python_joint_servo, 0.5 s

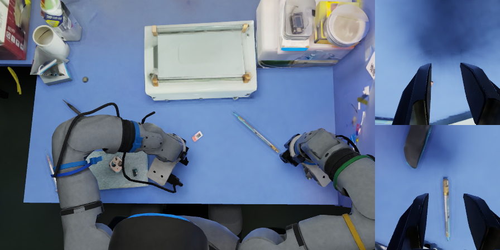R joints -104 -84 129 -15 -99 -39 -16, 201 -259 71, 2 3 -100, -70 72 1, 37. L joints -98 33 -114 -13 29 -20 -48, 203 20 36, 7 -5 -100, 49 87 -1, 28. Camera 126 -28 852, 17 3 -98, 3 -100 -2
right.servo_j([-1.816, -1.475, 2.252, -0.264, -1.732, -0.688, -0.285])
right.gripper.move(0.037)
left.servo_j([-1.704, 0.582, -1.984, -0.225, 0.500, -0.351, -0.838])
left.gripper.move(0.028)

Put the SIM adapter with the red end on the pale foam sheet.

left.servo_j([-1.758, 0.255, -1.969, 0.328, 0.714, -0.789, -0.480])
left.gripper.move(0.033)
